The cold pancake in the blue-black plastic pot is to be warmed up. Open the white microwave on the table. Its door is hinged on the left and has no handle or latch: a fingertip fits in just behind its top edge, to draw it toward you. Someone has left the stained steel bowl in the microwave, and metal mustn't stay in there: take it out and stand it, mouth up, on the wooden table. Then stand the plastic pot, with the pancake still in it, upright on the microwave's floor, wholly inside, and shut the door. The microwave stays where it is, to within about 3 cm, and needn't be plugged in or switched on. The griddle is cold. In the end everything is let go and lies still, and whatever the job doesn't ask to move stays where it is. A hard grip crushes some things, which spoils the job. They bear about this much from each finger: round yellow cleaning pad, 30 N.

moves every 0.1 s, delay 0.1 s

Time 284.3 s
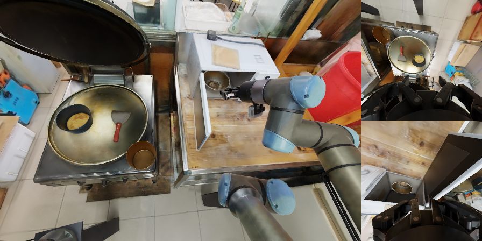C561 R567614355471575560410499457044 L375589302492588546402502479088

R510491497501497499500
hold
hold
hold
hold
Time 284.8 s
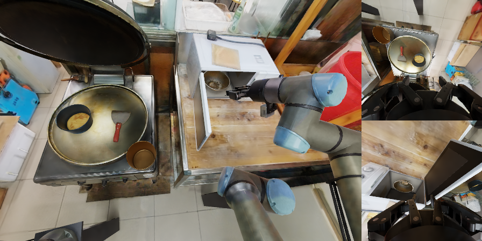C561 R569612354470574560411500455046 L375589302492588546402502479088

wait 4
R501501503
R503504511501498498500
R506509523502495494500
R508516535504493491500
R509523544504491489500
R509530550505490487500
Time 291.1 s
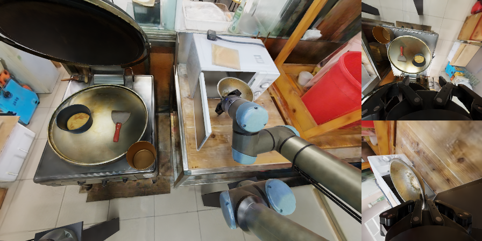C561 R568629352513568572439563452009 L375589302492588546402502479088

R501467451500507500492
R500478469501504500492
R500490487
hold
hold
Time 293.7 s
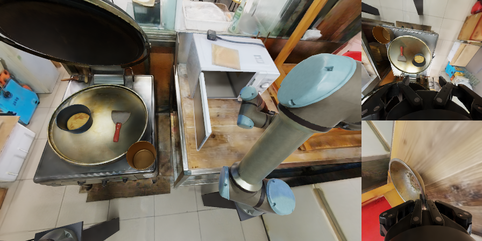C561 R656677364574567502442563552009 L375589302492588546402502479088

R500506500
R500511500
R500513500
R500510500
R500507500
R500505500
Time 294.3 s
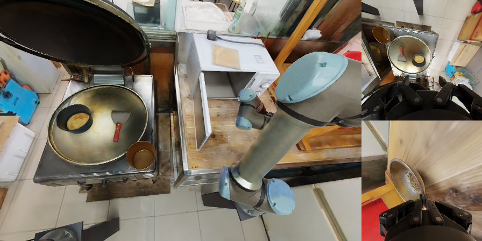C561 R656681364574567502442563552009 L375589302492588546402502479088

R500504500499500500532
R499502499499500500531
R499501500500500500531
R500500500500500500520
R489481505501499500514
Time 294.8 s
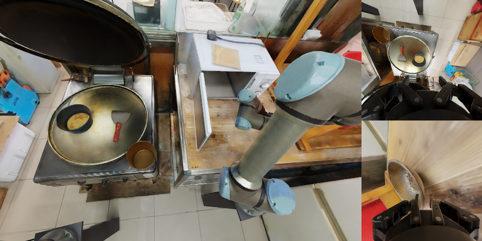C561 R656682364574567502442563552040 L375589302492588546402502479088

R478462509500497501506
R462451508502493502506
R454457501501490503500
R447463496502488504500
R447463496502488504500
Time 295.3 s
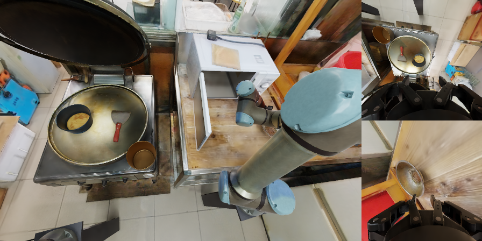C561 R640665366571570510434560545046 L375589302492588546402502479088

R447464496502487505500
R446464495501487504500
R447463495501487504500
R447462496502488504500
R447462497502488504500
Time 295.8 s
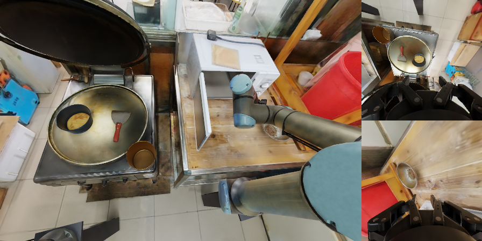C561 R616648364562574525423555532046 L375589302492588546402502479088

R446463496502488504500
R446463496502488504500
R447462496502488505500
R447462496502487505500
R447462496502487504500
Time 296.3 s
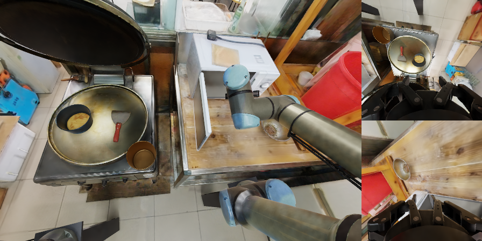C561 R592632362551577538414548517046 L375589302492588546402502479088

R446463496502487504500
R446462496502488504500
R446462495502488505500
R447462495502488504500
R446463495501488504500
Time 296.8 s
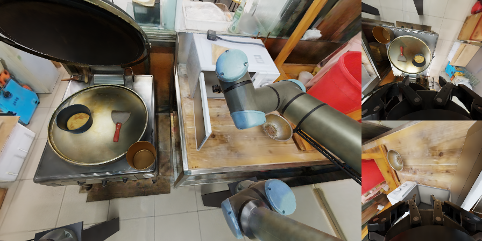C561 R567615360537579549409542501046 L375589302492588546402502479088

R447463495501488504500
R446463495501487504500
R447463495502487504500
R446463495502487504500
R446464495502488505500
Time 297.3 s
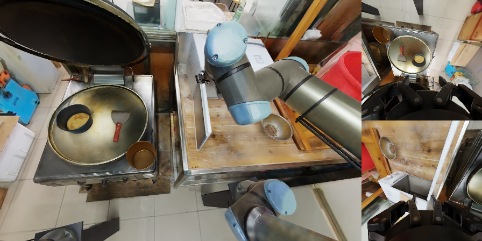C561 R543598358522579557409537484046 L375589302492588546402502479088

R446463495501488504500
R446463495501488504500
R446463495501487504500
R446464495502487504500
R466477497501492503500
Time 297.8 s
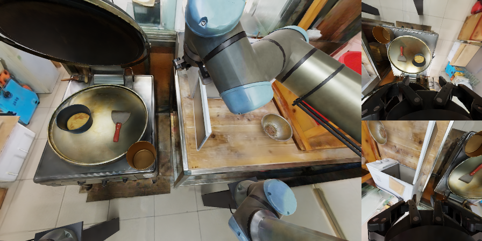C561 R518581356504579561411531466046 L375589302492588546402502479088

R485490499501497501500
hold
hold
hold
hold
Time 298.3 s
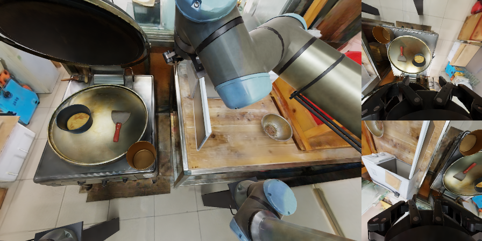C561 R515579356502578562412531464046 L375589302492588546402502479088

R495501501500499500500
R482504506499497501500
R462509513499493503500
R440514520500490504500
R421521524501487505500
R404529525501484506500
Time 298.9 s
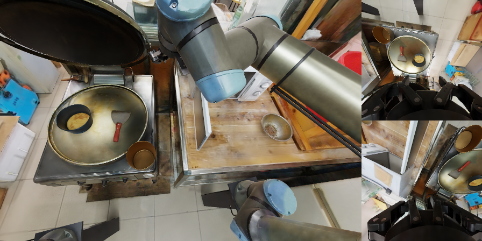C561 R495584362492578561415527455046 L375589302492588546402502479088

R391538523500481507500
R380548518501479507500
R374558511501478507500
R371568502502477508500
R372576493502476508500
